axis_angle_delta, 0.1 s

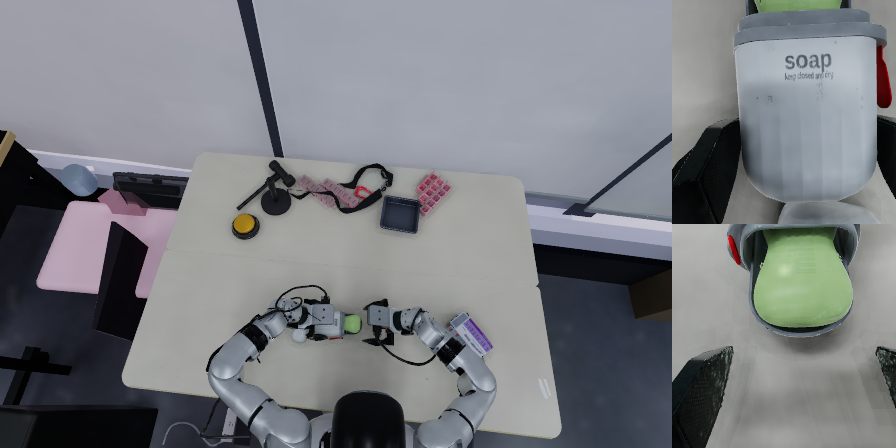R 273 -17 35, -2 73 -68, 100 1 -2, 81. L 268 93 36, -2 -61 -80, -100 0 2, 67. Camera 71 57 1116, 42 2 -91, 6 -100 0

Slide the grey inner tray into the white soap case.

right position: 0.0 -0.3 1.3; rotation: -0.53 -0.13 -0.84 0.2; gripper: 8.1
left position: 0.3 -0.2 3.1; rotation: -1.00 -0.04 0.03 12.1; gripper: 2.6
